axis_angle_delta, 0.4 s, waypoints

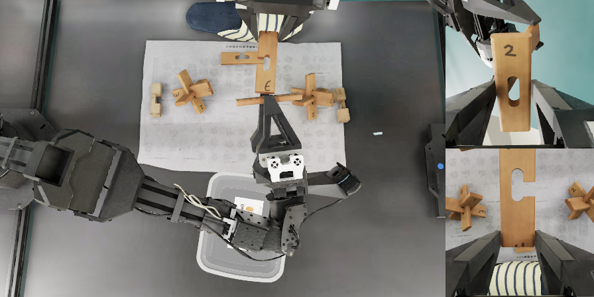R 143 -32 283, -36 2 -93, 6 100 0, 27. L 45 -37 253, 90 14 42, 42 9 -91, 27. Camera -141 14 790, 22 3 -98, 3 -100 -2

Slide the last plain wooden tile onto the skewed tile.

right position: 0.0 0.0 0.0; gripper: 0.0
left position: 0.1 0.3 1.7; rotation: -0.55 0.83 0.08 3.0; gripper: 0.0
